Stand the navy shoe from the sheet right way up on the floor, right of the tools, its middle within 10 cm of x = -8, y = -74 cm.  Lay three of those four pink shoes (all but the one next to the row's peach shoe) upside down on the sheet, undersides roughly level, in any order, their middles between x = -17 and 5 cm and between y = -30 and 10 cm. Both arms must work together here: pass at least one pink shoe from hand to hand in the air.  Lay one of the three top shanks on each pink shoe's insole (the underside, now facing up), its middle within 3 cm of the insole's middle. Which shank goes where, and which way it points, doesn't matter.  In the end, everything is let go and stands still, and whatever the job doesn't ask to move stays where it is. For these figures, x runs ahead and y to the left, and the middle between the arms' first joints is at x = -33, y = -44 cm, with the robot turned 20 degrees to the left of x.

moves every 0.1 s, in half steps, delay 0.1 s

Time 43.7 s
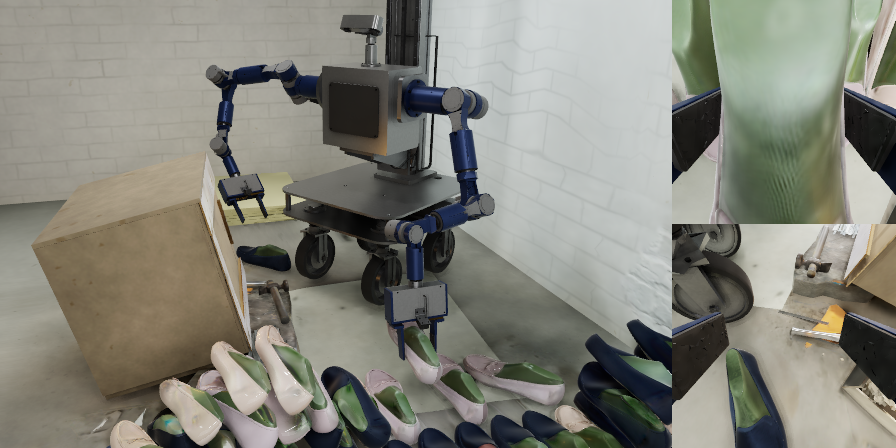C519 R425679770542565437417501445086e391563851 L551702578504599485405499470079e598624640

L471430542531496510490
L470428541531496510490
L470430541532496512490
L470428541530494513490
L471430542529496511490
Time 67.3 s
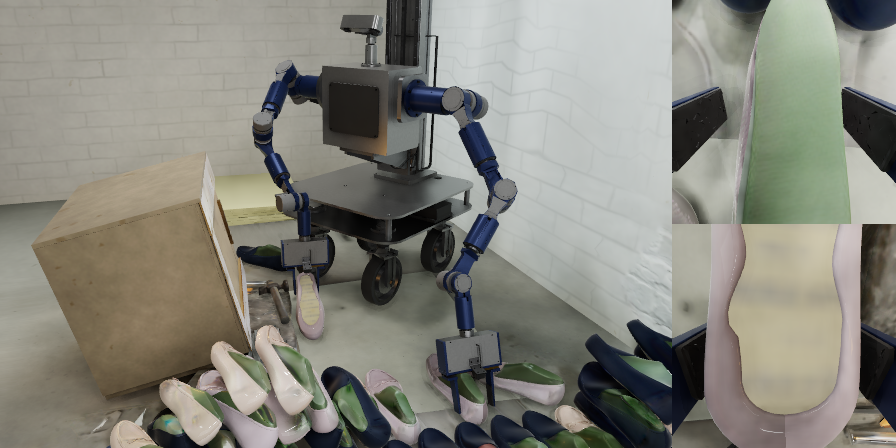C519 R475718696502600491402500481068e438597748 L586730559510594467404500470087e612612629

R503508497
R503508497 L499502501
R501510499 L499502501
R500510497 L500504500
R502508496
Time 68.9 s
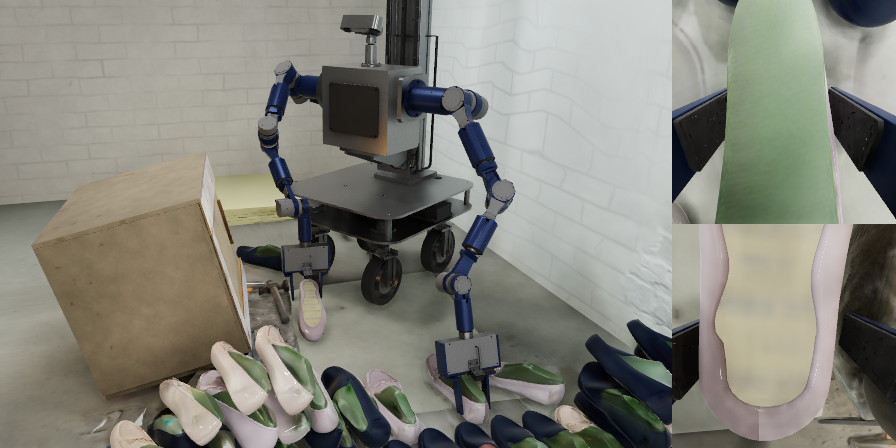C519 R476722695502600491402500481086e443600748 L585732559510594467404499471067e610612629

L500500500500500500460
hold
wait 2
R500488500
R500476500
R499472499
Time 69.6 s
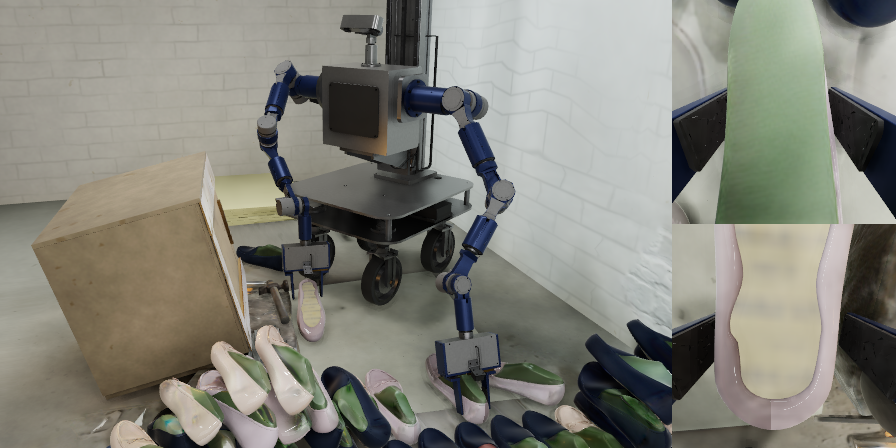C519 R476720695502600491402500481086e442599748 L585732559510594467404499471067e610612629

R499472499
R499472499
R497472500
R497484500
R494460500 L497454511510500502490
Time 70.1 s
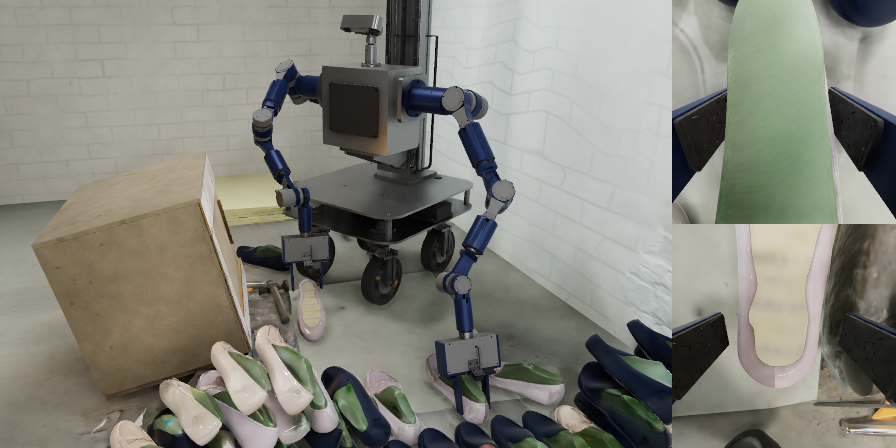C519 R476713694502600491402500481086e437593747 L585732559510594467404499471067e612611629

R491430502 L493410522518500505490
R478420506496496501500 L500392521521500505490
R468424513490494501500 L497392521522500507490
R458426516489494502500 L493398531522500507490
R457426518489494502500 L488400538522498507490
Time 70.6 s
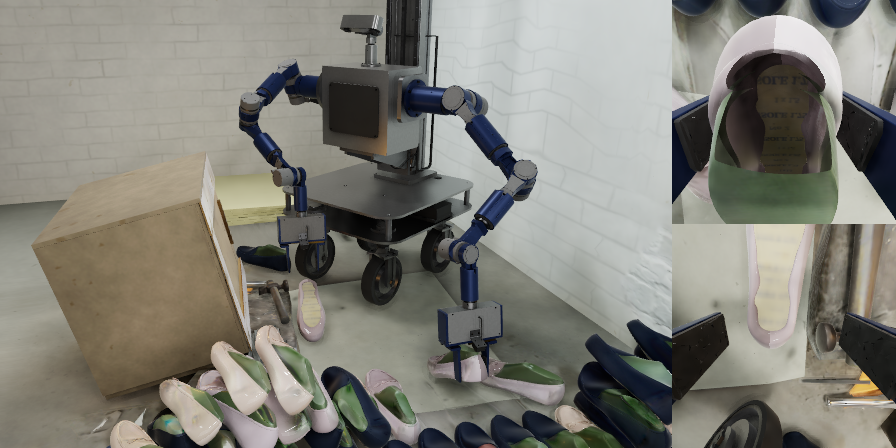C519 R472696697502599487402500479086e425580747 L584709566505599484404500471066e623597623

R457426518486492502500 L486406550524498508490
R455428519486492502500 L480410558525500510490
R455428519487494501500 L481414563526500508490
R457426518489494502500 L480412561526500508490
R457426518489492502500 L482410551529500509490
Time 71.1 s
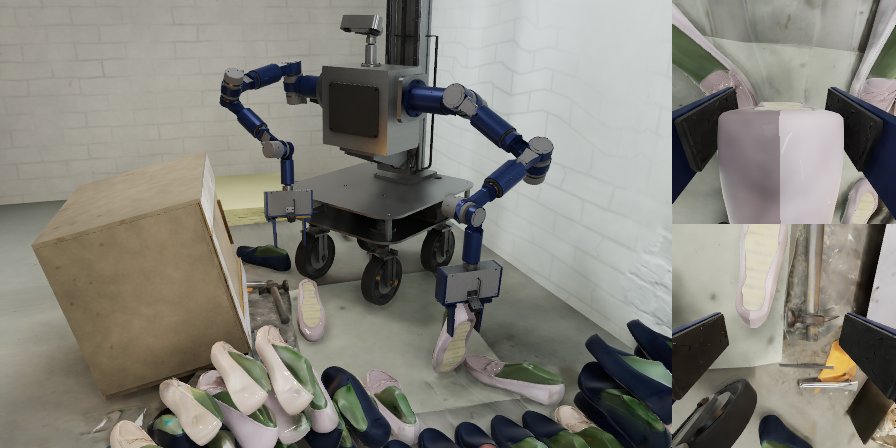C519 R461676702502597476404495473086e410561755 L579685581498600508404500471066e629582620

R457428518487494501500 L486408542529500509490
R455426519487494501500 L483406532525502510490
R457426518487494501500 L482410525521506508490
R458428519486494502500 L476422521506516503490
R458428519486492502500 L472432520492522500490
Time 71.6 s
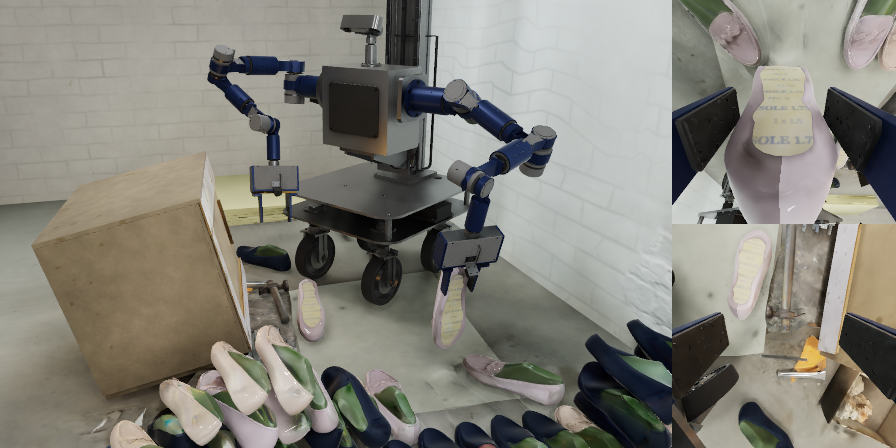C519 R450657707503594465406491467086e399544769 L575662591493595529403500475065e629575618

R457426518487492501500 L469440520485526498490
R458426519487494501500 L471444518480530496490
R475458511493498501500 L485468511489518499490
R491488502 L496490501
hold
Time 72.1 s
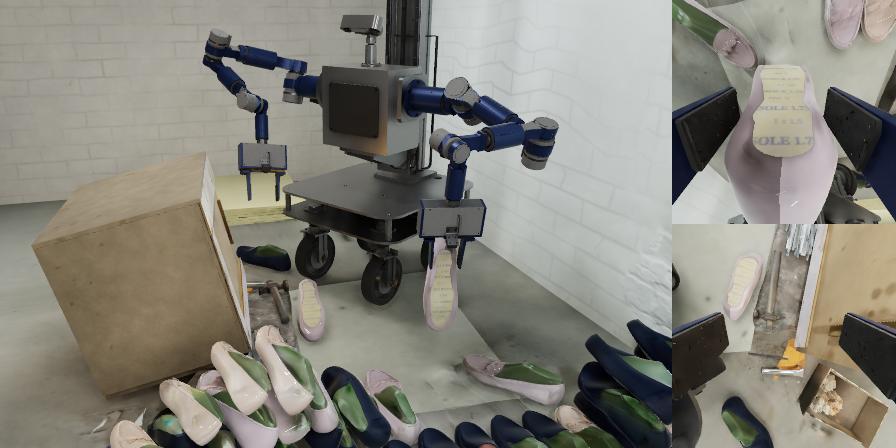C519 R441642711504590456408486463086e393533786 L569649595499598520400500495065e629570618

hold
hold
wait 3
L491506502499504501490e497506500
L466524507494520508490e489528499
L433544512491542517490e480556502
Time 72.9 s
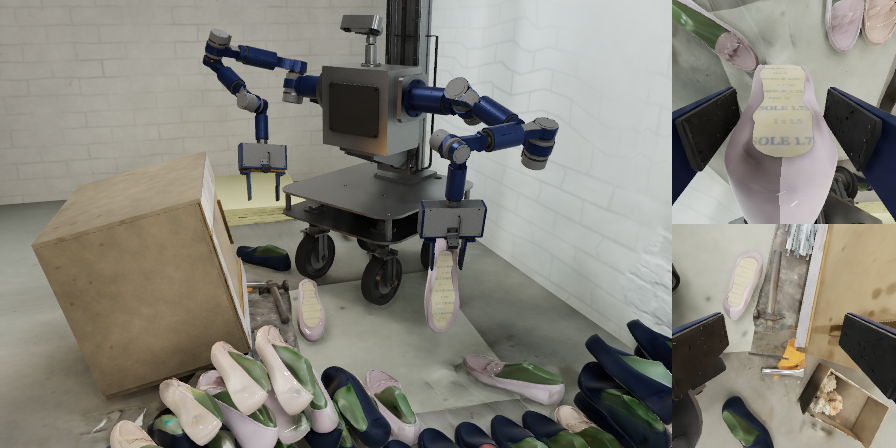C519 R441642711504590456408486463086e393533786 L568651595499598518400499498065e629572618

L405560523486556523490e471582507
L383564535483562532490e472600517
L377560543480564537490e474610531
L374548549477562540490e478616544
L387534545474552540490e483610556
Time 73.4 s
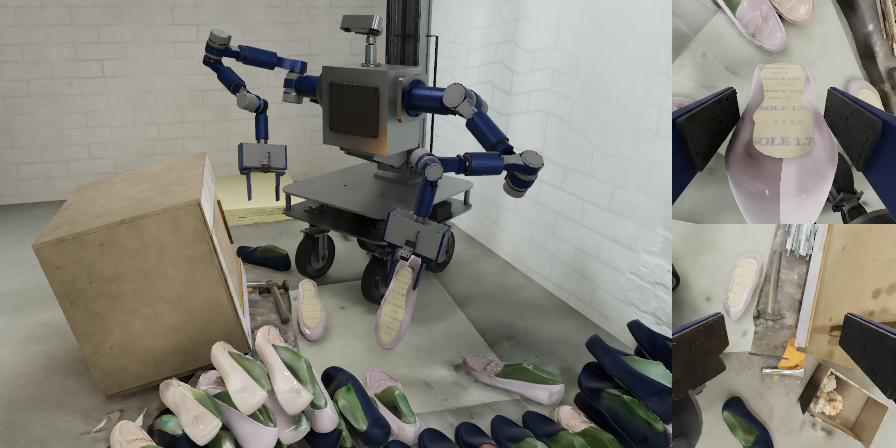C519 R441642711504590456408486463086e393533786 L540665602479597508418478553065e623594623

L403518539474542537490e488600562
L426506529474530531490e494582562
L449500519480520523490e499560552
L474500510488512514490e500534533
L490500504495504507490e502514514
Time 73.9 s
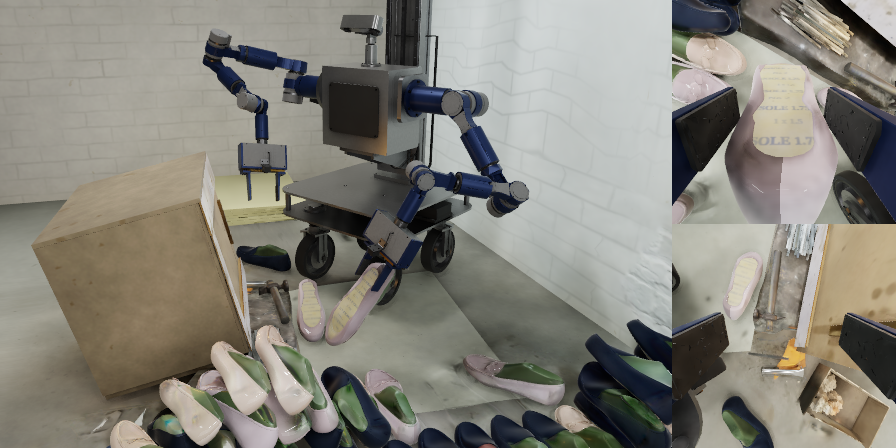C519 R441642711504590456408486463086e393533786 L520668610454589499447473580065e620616636

hold
hold
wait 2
L494504508499504501490e498508507
L481516530490514507490e497532532
L467528554482524513490e498556566
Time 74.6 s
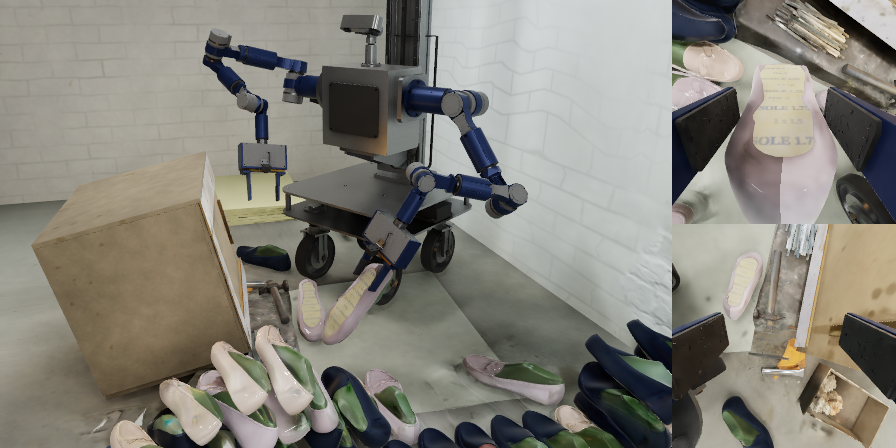C519 R441642711504590456408486463086e393533786 L518668612451587498451474583065e620620641

L462530569478528520490e499570598
L468526575473528521490e504572621
L480520567469522520490e506562632
L493512552471516515490e508546628
L504506534477508510490e506528605
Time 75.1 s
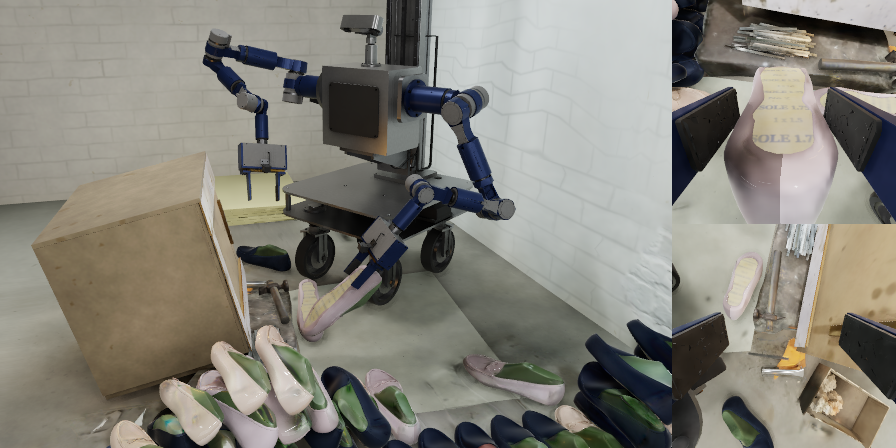C519 R441642711504590456408486463086e393533786 L510674629435575490478494597065e621635667

L506502519486502505490e505514565
L504500507494502503490e502504526
hold
hold
hold
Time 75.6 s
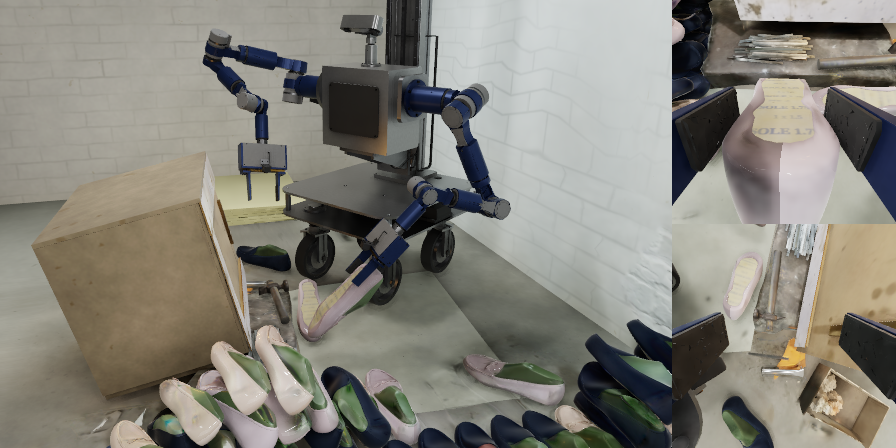C519 R441642711504590456408486463086e393533786 L511674631433573486480500598065e622638679

hold
hold
hold
hold
hold
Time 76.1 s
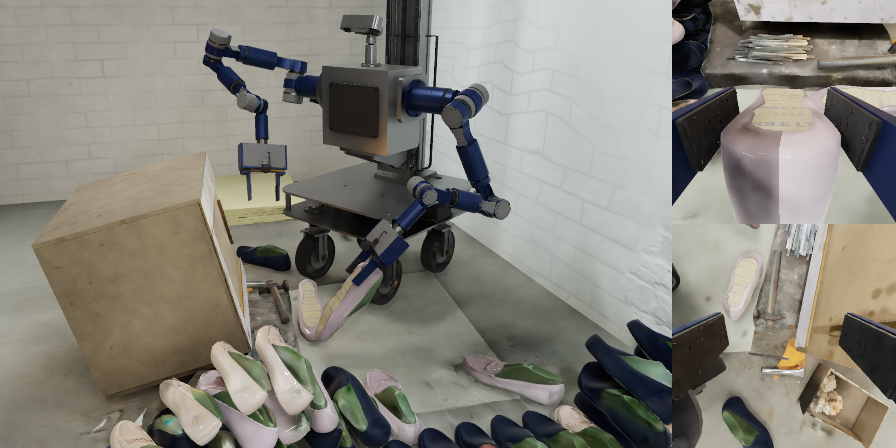C519 R441642711504590456408486463086e393533786 L511674631433572486479500598065e621638681

hold
L498524513500484500490
L494548527500470500490
L515552532501476499490
L534550534501486499490
L529532520500492497490
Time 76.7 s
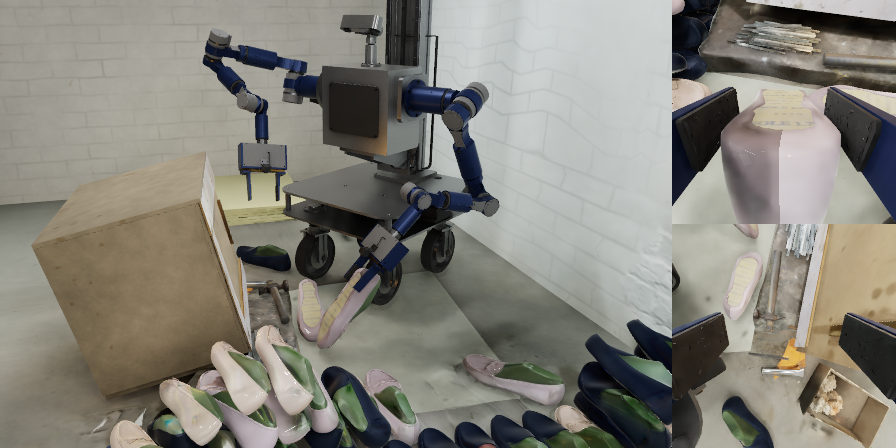C519 R441642711504590456408486463086e393533786 L512683637435572476465499594065e618640697

L536530519505496490490
L550534520505500485490
L540528518505500488490
L536528516510500481490
L546536518513500470490
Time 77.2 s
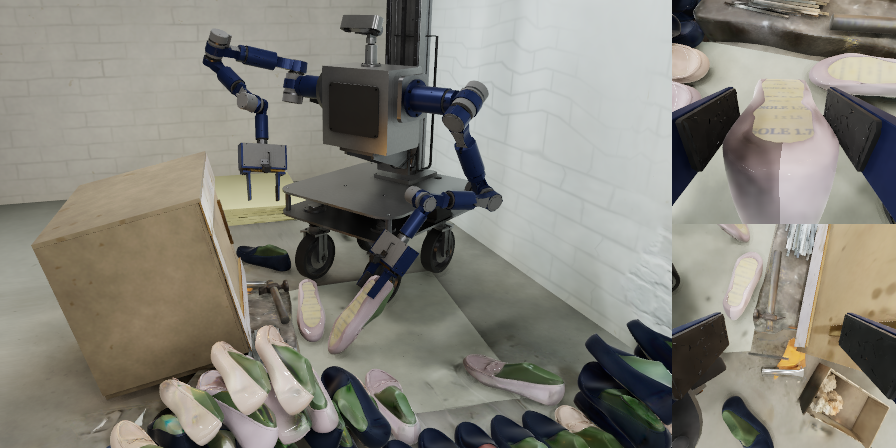C519 R441642711504590456408486463086e393533786 L522690641443579477463500593065e621639703

L543536515513500467490
L536534513512500468490
L533534513512500468490
L530534513513500467490
L526532508514500468490
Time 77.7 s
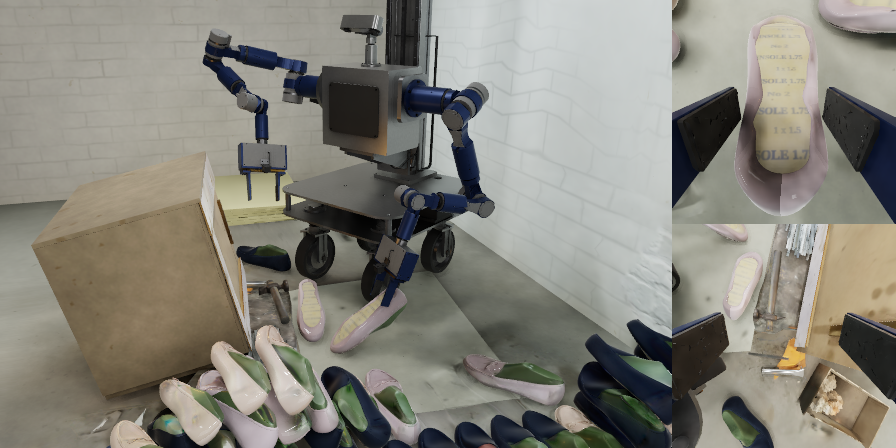C519 R441642711504590456408486463086e393533786 L533700645470595488463500593064e613641695

L522530507514500468490
L521530508512500468490
L519528507512500468490
L511516503507500481490
L508512503507500483490
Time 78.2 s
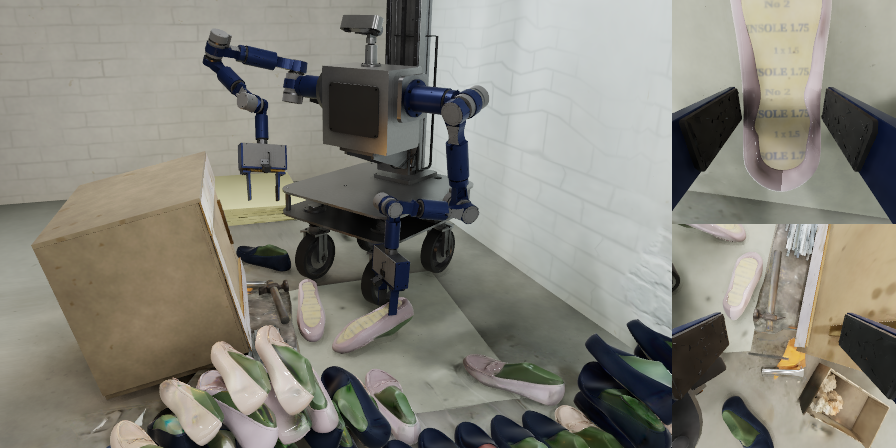C519 R441642711504590456408486463086e393533786 L538708647498600499463500593063e599643685

L512518505508498479490
L508514503508498482490
L504508502505500490460
L504508502505500490469
L507508502505500488481
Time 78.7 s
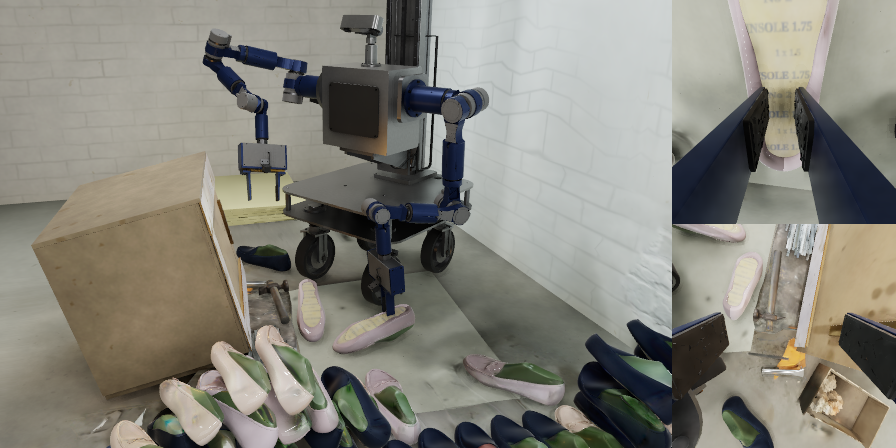C519 R441642711504590456408486463086e393533786 L540711648511599504463500593010e592642682

L500500500500500500500
L500500500500500500500
L506504503
L506502503
hold
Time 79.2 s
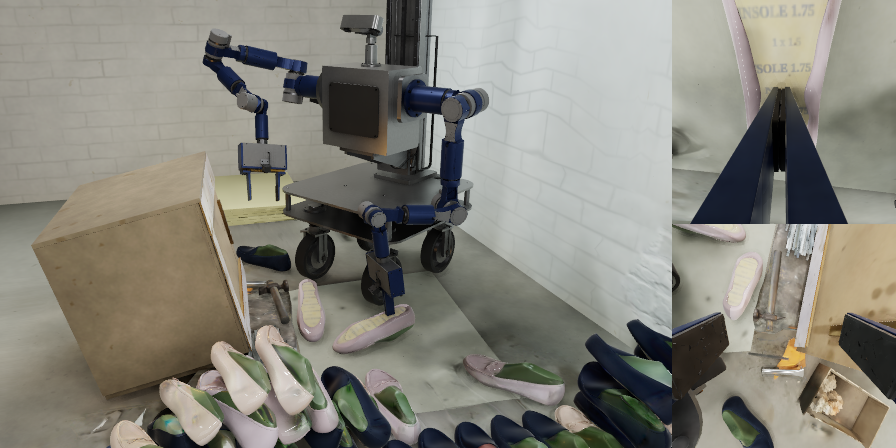C519 R441642711504590456408486463086e393533786 L541712648515599506463500593000e590642680

hold
L501470501500500500540
L501440501500500500540
L500432500500500500540
L500430500501500499540
L500460500501500499533
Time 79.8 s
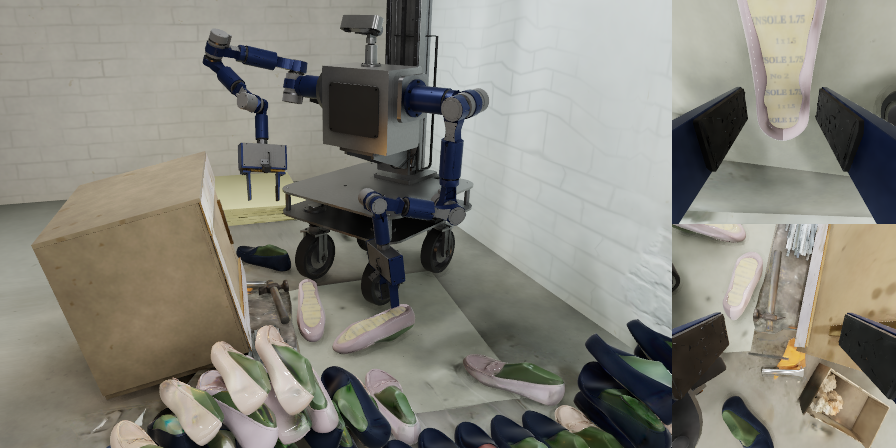C519 R441642711504590456408486463086e393533786 L541701648514599506463500593063e588642680

L500490500500500500512
hold
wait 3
L502500493499498499500e500500500
L507502475496490498500e500498494
L514504453492482500500e501498489
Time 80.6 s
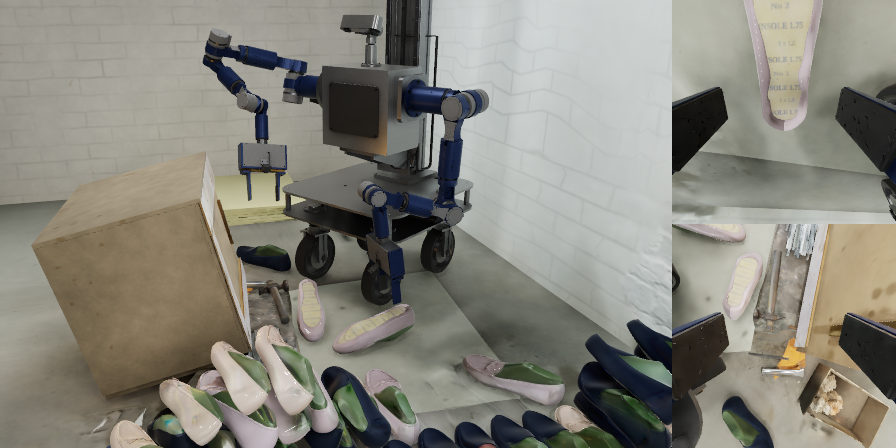C519 R441642711504590456408486463086e393533786 L541697647514599506460500592085e587641678

L522506429487476498500e501496483
L532506407485468498500e498494477
L544504390482460498500e498492474
L559502377480454496500e497490470
L572498368479450497500e496488466
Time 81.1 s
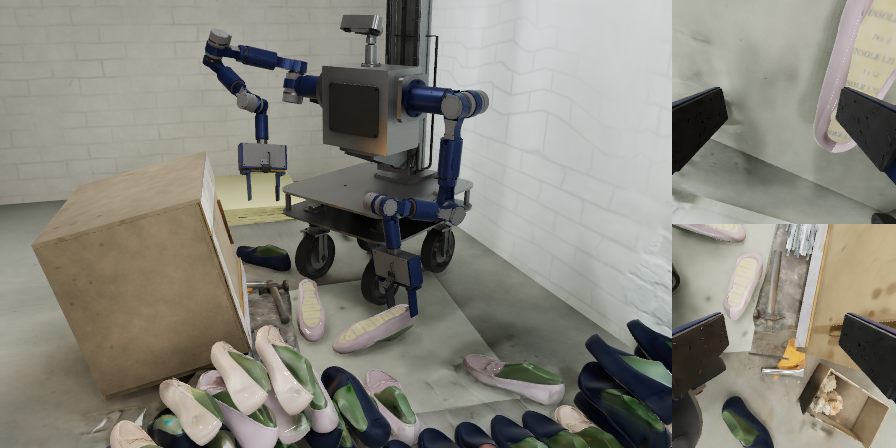C519 R441642711504590456408486463086e393533786 L549699625516599498436512576085e587640674

L588494364477446499500e498488464
L603490367476442497500e498486462
L614486373477440499500e496484460
L625484385477438502500e495482462
L628484400477438502500e495482464
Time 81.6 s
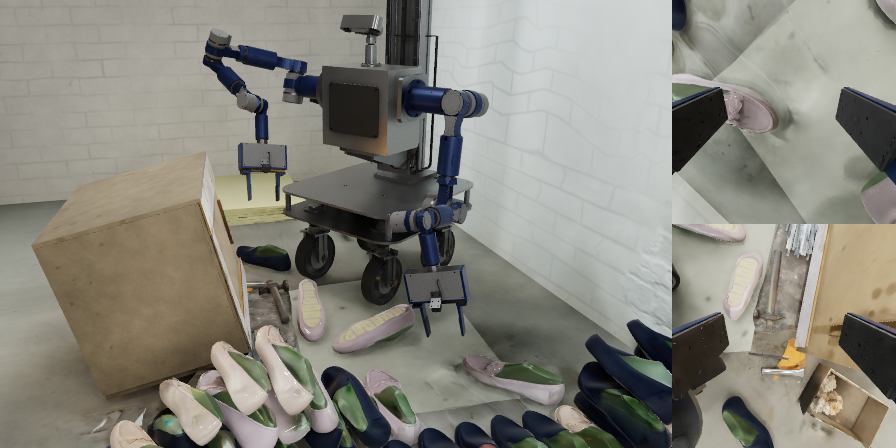C519 R441642711504590456408486463086e393533786 L579697587522597486406525523085e586636663

L636488418479438503500e496480463
L634492436481440506500e495480464
L630498456484440506500e492478464
L619504471485442508500e492478464
L606512486487446509500e493478468
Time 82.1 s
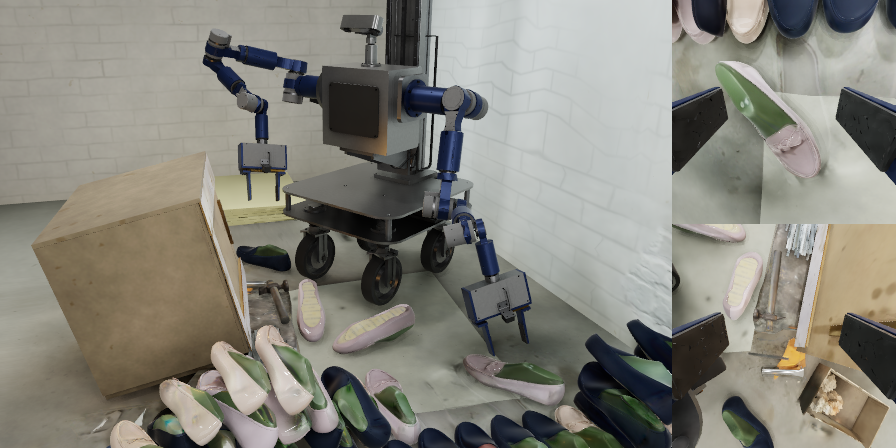C519 R441642711504590456408486463086e393533786 L611696572526595485407521470085e584631655

L591518499488450511500e493480471
L572524508491452511500e492478473
L557528513492456512500e493480474
L539528513494464514500e493482477
L528528516495468512500e493482480
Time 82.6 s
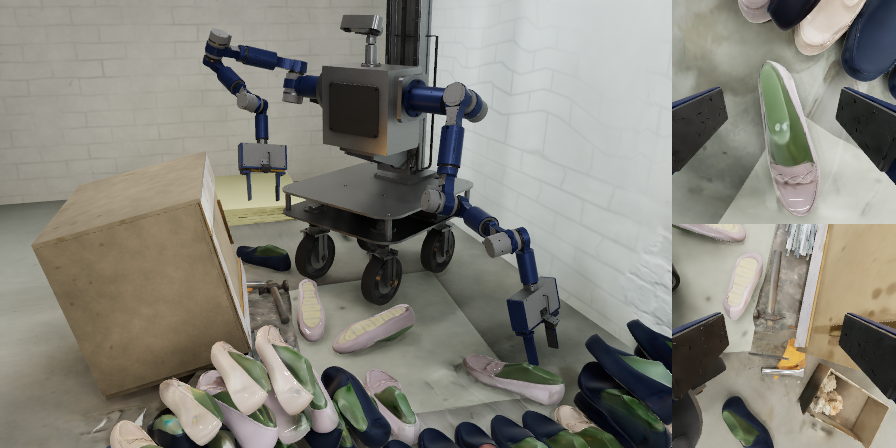C519 R441642711504590456408486463086e393533786 L632702574523597487428508431085e582626648

L518526514495474510500e494486484
L508522512497480508500e495488488
L504516507498486507500e496490490
L501510504498492504500e497494494
Le499498499
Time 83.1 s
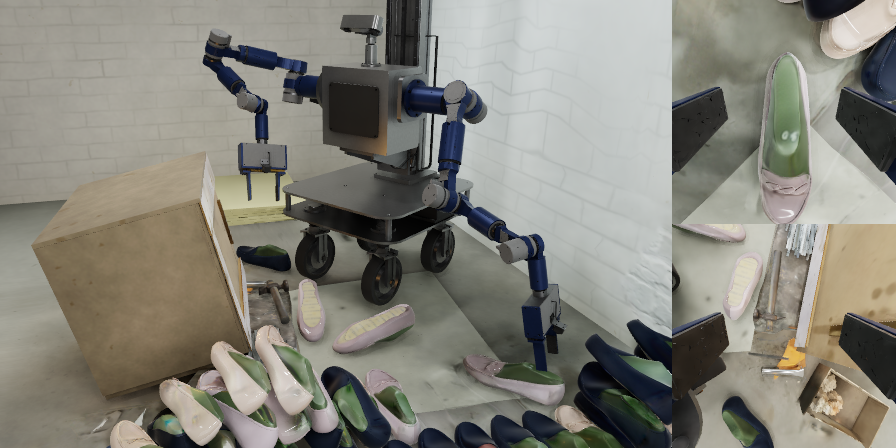C519 R441642711504590456408486463086e393533786 L635708577517598488443501418085e582622644

hold
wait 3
L496528496503502503500
L492558494507504507500
L490564495505504509500
L496540496503502506500
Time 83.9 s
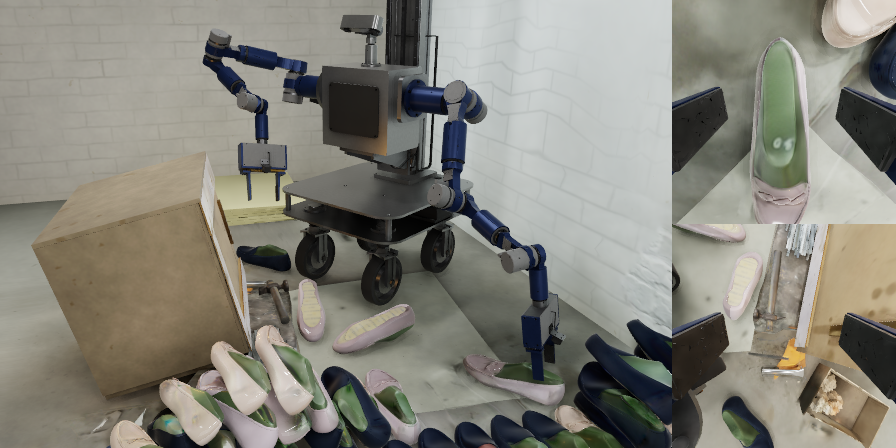C519 R441642711504590456408486463086e393533786 L633716576513599490442500419085e585621642

L499532499
L501536499
L500534500
L500526500
L501520499
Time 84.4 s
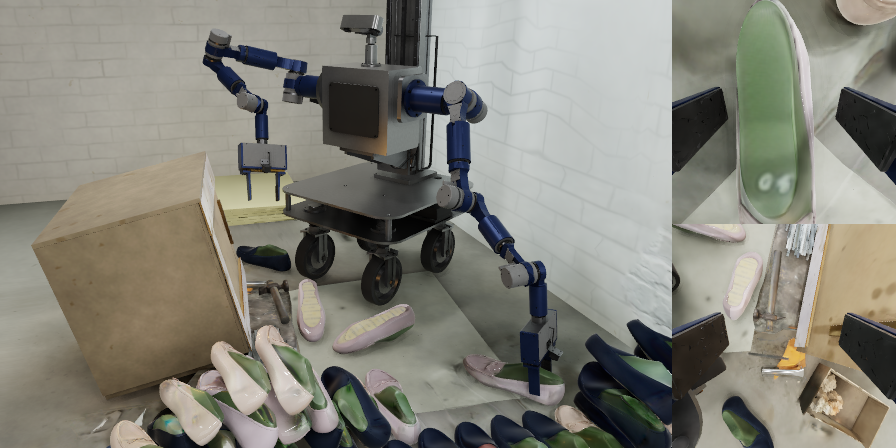C519 R441642711504590456408486463086e393533786 L632726575511599491441500419085e591620639

L501516499
L500512500
L500510500
L500510500
L503510500
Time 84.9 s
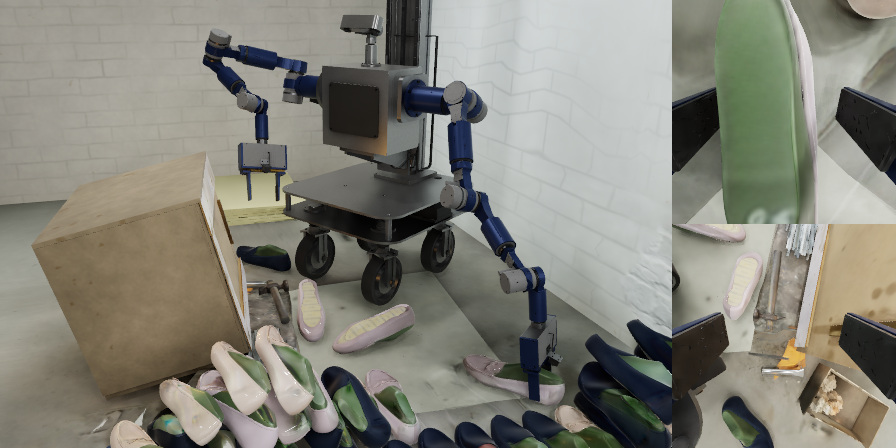C519 R441642711504590456408486463086e393533786 L632729575511599491441499419085e593620638

L500510500
L500508500
hold
hold
hold
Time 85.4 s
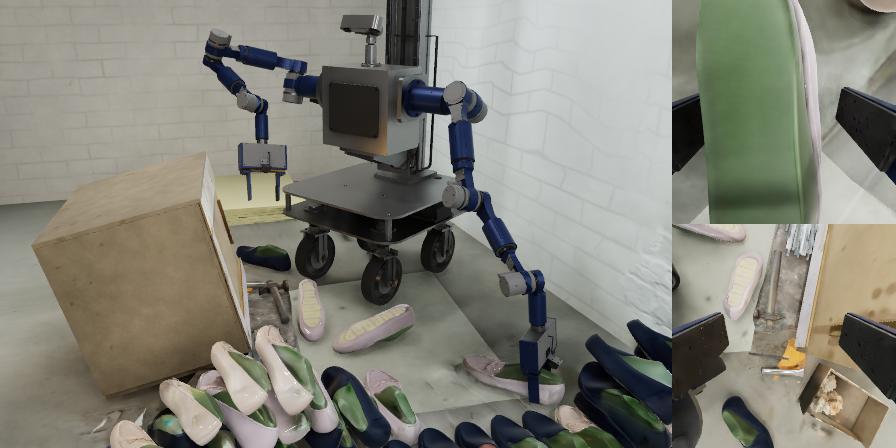C519 R441642711504590456408486463086e393533786 L632731575511599491441499419085e595619638

hold
L500500500501502501460
L500500500501502501460
L500500497500500500460
L500500500500500500460
L500500500500500500460
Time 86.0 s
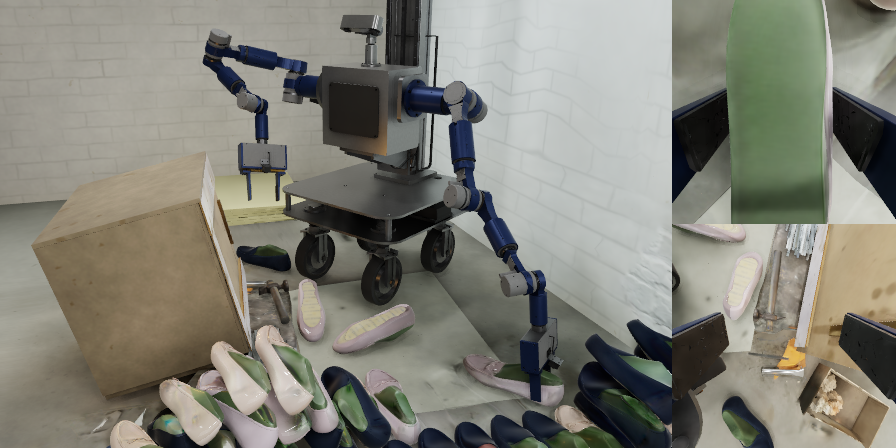C519 R441642711504590456408486463086e393533786 L633731576511599492441500419067e594619638

hold
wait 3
L491456505504500504490
L484414512507500510490
L477402516508500512490
L477402513508500512490
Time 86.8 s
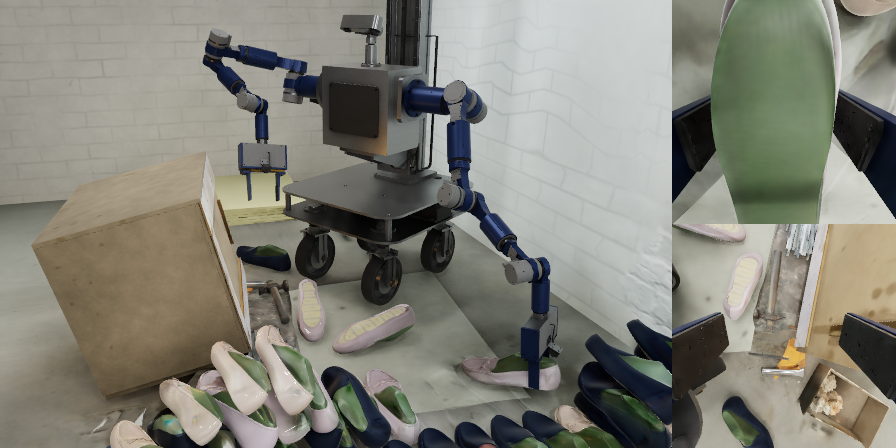C519 R441642711504590456408486463086e393533786 L630718578505600496442500419067e589619638

L471404515509500513490
L466406519509500513490
L456412529509500513490
L450416534509500513490
L446418535511502515490
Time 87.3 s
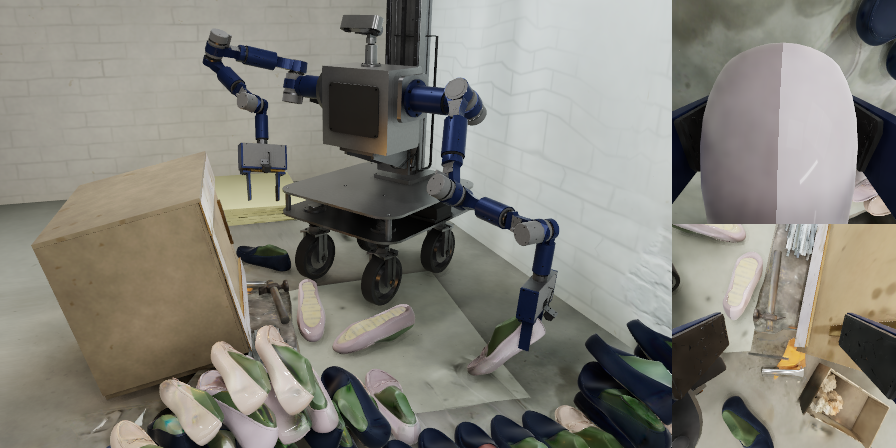C519 R441642711504590456408486463086e393533786 L620694585494600505442500419066e581614635

L444418537511502515490
L452414533512500516490
L456412529513500521490
L466408519513502521490
L474408516513504518490
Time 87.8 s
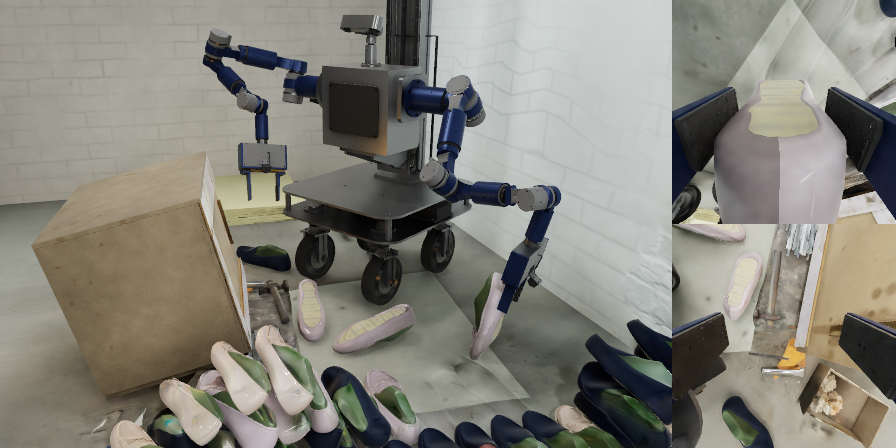C519 R441642711504590456408486463086e393533786 L609673592480597515441500419066e575607631

L477422510507512510490
L476434506500520503490
L473448506493528495490
L471458507489532491490
L470462508489532488490
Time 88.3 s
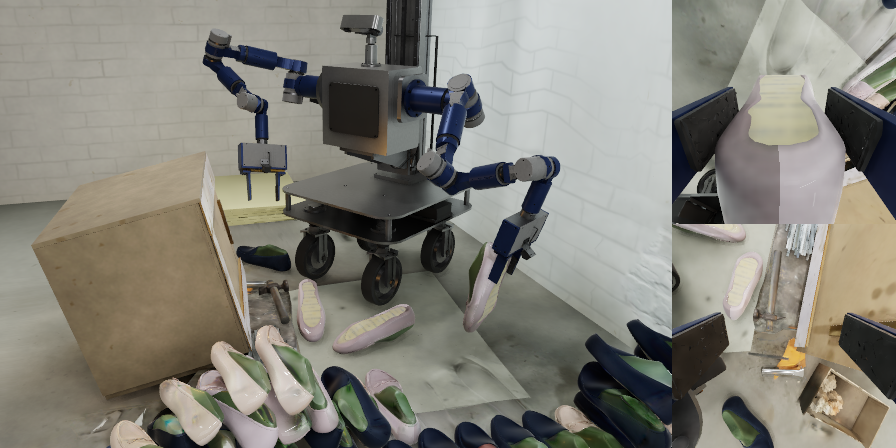C519 R441642711504590456408486463086e393533786 L604655594480596519428499430066e573601628

L471462507491530490490
L484476503495518494490
L496492501
L499500501
hold
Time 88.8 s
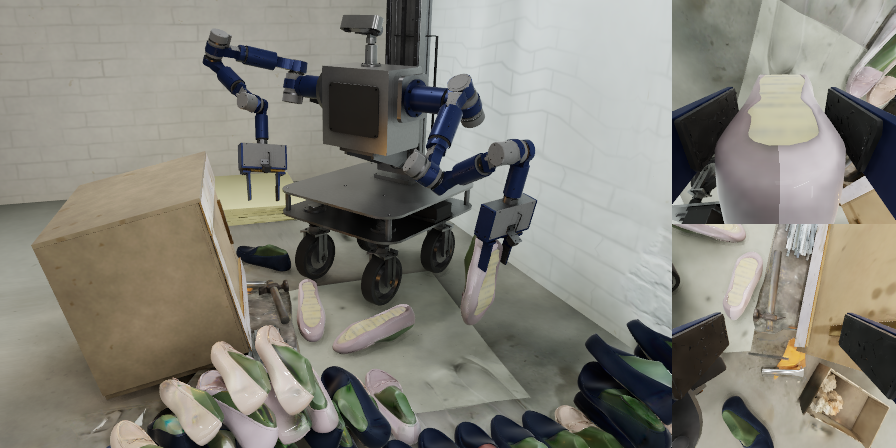C519 R441642711504590456408486463086e393533786 L599649595489598517418500443066e566603632

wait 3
L497502500499502501490e499500501
L490508498497508503490e494504505
L479518495494518505490e489510512
L466528493491528508490e483516520
L455534492487536509490e477520529
L445538493484544512490e473524535
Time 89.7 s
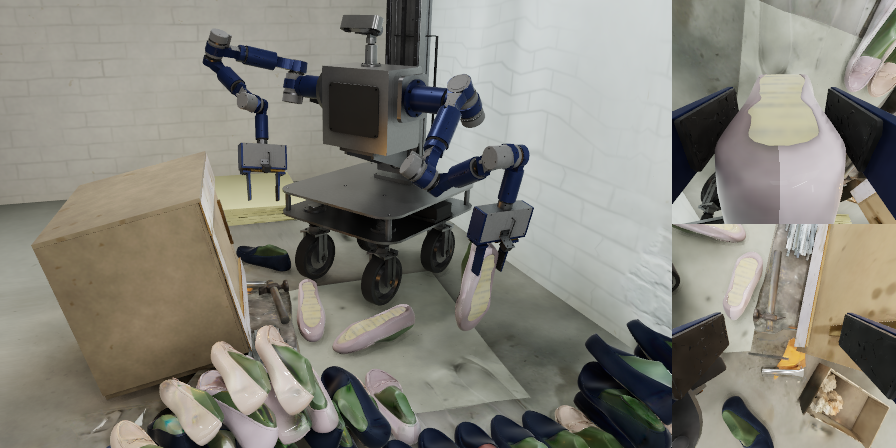C519 R441642711504590456408486463086e393533786 L594653594487598513410494458066e563605635

L435544494482548513490e471526540
L426548499479552516490e469526547
L419548503478556517490e466526552
L411546505476558519490e467526556
L405544511474558518490e467526562
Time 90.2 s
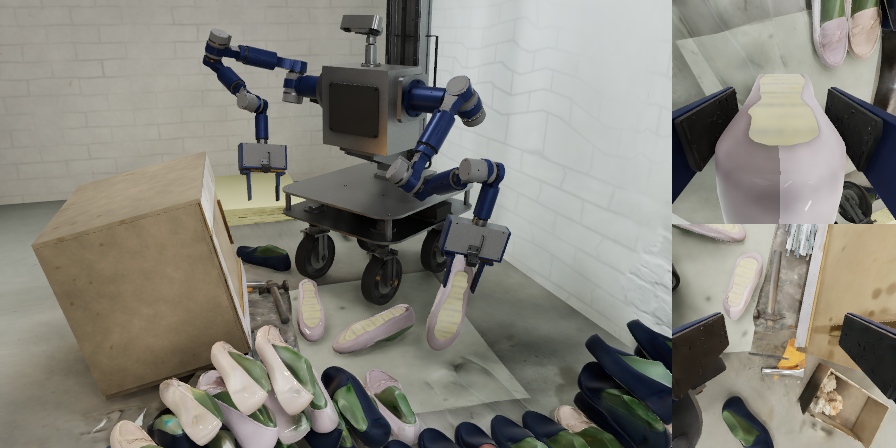C519 R441642711504590456408486463086e393533786 L573666593476597502404476514066e555612649

L403542515471556518490e467524568
L400536520469556520490e468520569
L400530526469554520490e471516569
L402524529469550520490e474514569
L408518532468546521490e477510570
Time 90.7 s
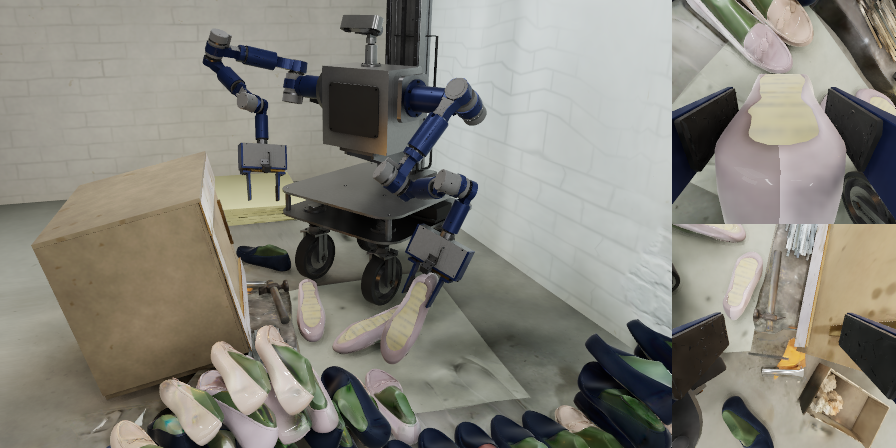C519 R441642711504590456408486463086e393533786 L549674598460591493427472563066e547616664

L412510534468540518490e478506568
L418504534469536517490e480502567
L426498532469532517490e483500559
L436494528472528514490e484498554
L445494525475522511490e488496549
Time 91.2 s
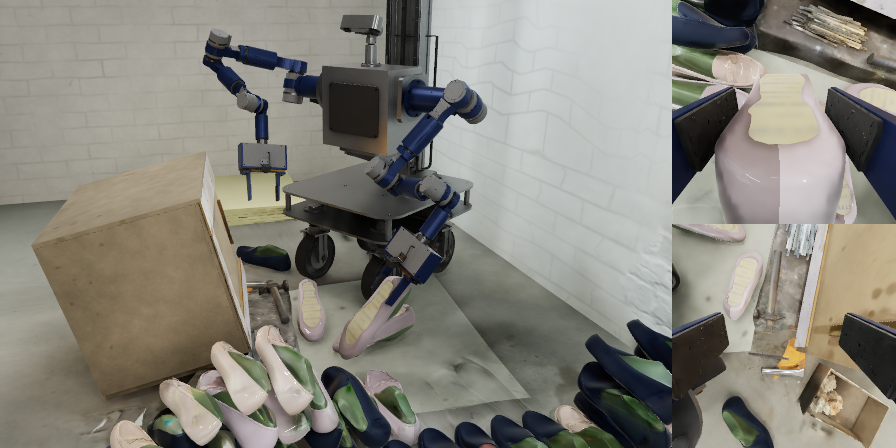C519 R441642711504590456408486463086e393533786 L528676606442580486459486590066e542618681

L455492522477518510490e489494542
L465492518481514509490e493494534
L475494511487508506490e495496524
L485496508493504504490e496498514
L494496503e498498504
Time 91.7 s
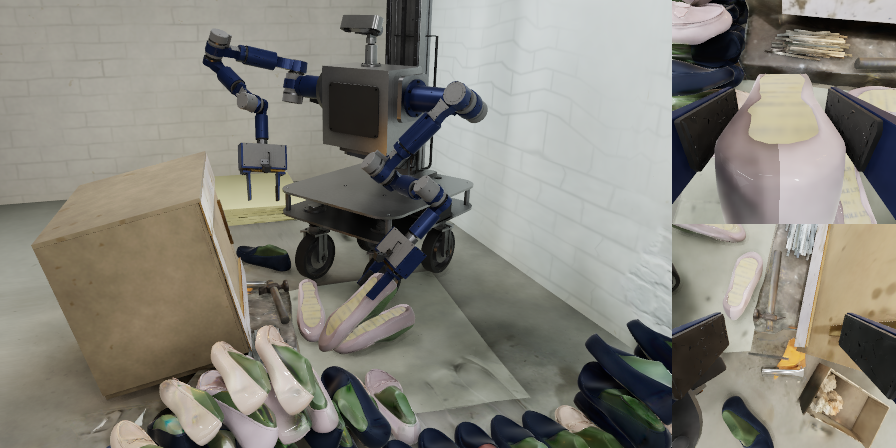C519 R441642711504590456408486463086e393533786 L519675611434573482472499596066e540617690

hold
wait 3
L510528502
L519556507
L519552507
L536540510
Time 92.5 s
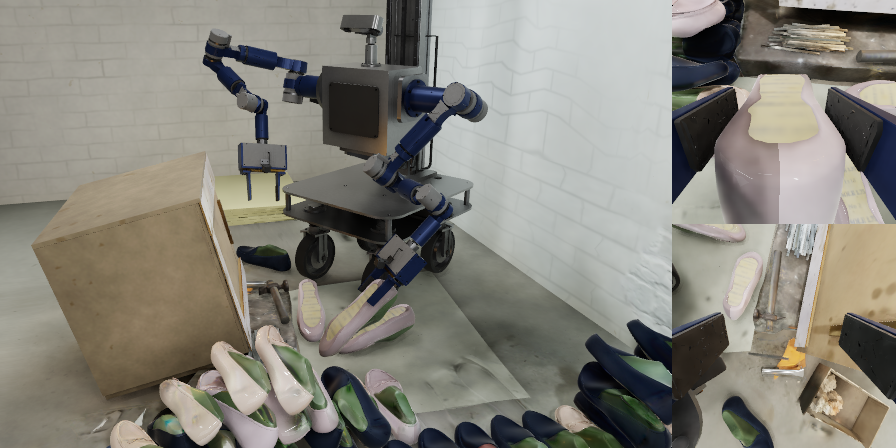C519 R441642711504590456408486463086e393533786 L520681613433572482473499596066e543619691

L552534513501500499490
L554534516
L552534515502500496490
L557534516503500492490
L554532516503500492490
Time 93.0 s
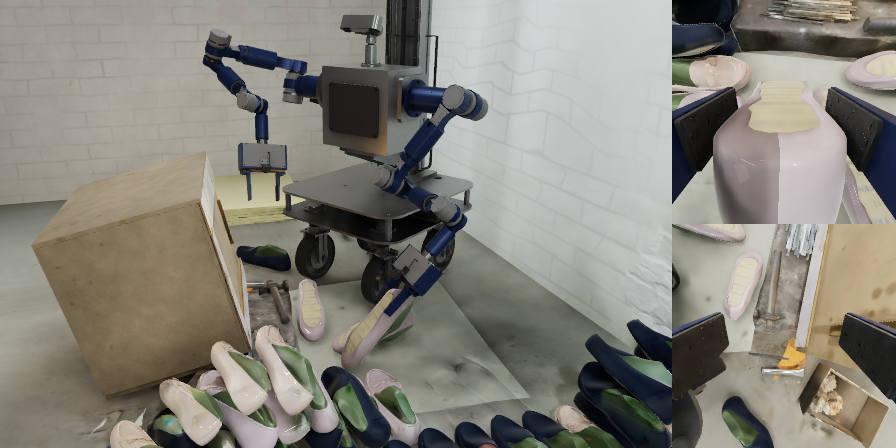C519 R441642711504590456408486463086e393533786 L533690616435574482472499596066e549625692

L552536515502500490490
L553542514503500489490
L552542515503500489490
L549546512502500487490
L545550514504500486490
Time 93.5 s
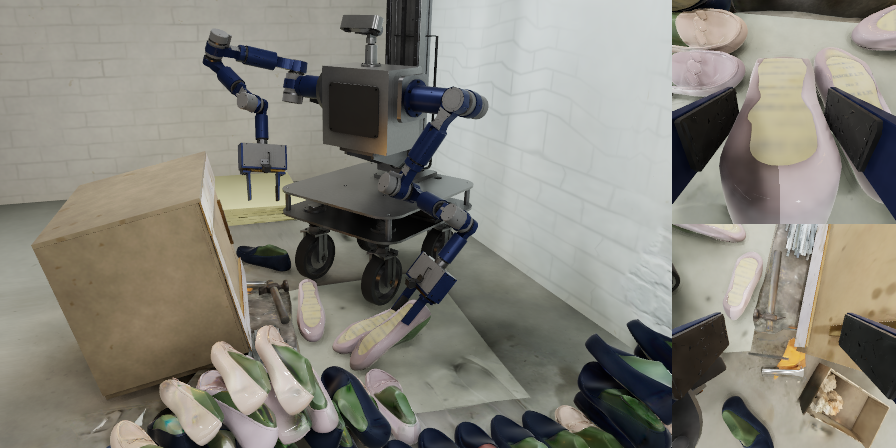C519 R441642711504590456408486463086e393533786 L546700619442580484473499596066e555629692

L540546512505500488490
L526526508503500492490
L518524505502500493490
L515528505502500493490
L515526505502500493490
